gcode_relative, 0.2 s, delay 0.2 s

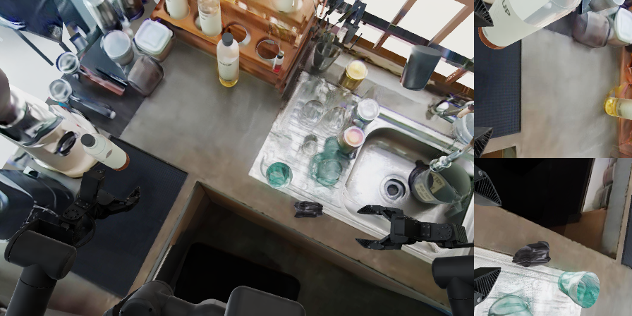R 381 -220 148, -16 65 -74, 97 24 -1, 74. L 250 466 171, 67 -4 -74, -6 -100 -1, 108. Camera 217 104 1253, 19 7 -98, 37 -93 0

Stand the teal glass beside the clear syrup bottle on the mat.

T1 G91 G1 X-4.7 Y-43.1 Z12.7 A1.2 B0.1 C0.2 S75.7
T2 G91 G1 X20.5 Y-51.9 Z-4.0 A0.1 B0.0 C-4.2 S107.6
